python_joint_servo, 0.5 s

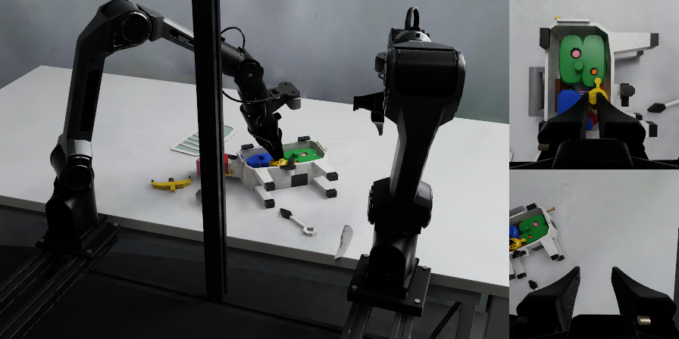R joints 15 62 -41 0 46 0, 247 -263 183, 47 6 -88, 13 -99 0, 44. L joints -44 108 -70 6 36 1, 291 -19 76, 23 -33 -92, -83 -55 -1, 10. Camera -943 -322 740, 84 24 -49, 27 -96 0
right.servo_j([0.256, 1.078, -0.711, -0.004, 0.805, -0.002])
right.gripper.move(0.044)
left.servo_j([-0.776, 1.884, -1.229, 0.108, 0.624, 0.015])
left.gripper.move(0.010)

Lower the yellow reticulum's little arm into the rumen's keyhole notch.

right.gripper.move(0.043)
left.servo_j([-0.773, 1.862, -1.227, 0.103, 0.647, 0.027])
left.gripper.move(0.000)
